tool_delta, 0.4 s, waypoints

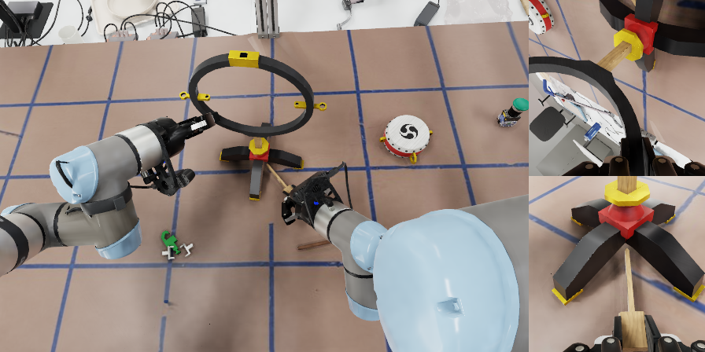R 14 779 294, -44 67 60, 81 1 59, 24. L -152 605 399, 52 55 65, -79 59 13, 15. Camera 806, -6 92 40, 100 7 0

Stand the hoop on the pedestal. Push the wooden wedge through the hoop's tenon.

R500500500500500500476 L513515513500500500485
